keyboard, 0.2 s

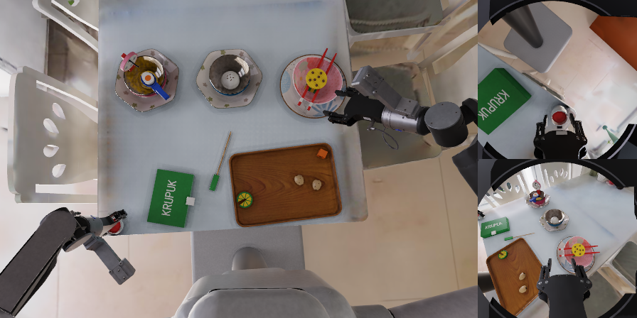R 234 811 263, -60 70 38, 53 0 85, 52. L -351 980 -33, 0 100 1, -77 0 -64, 60. Camera 1012, 0 99 15, 100 0 0

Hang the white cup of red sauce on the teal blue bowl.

L> f2 w1 x40
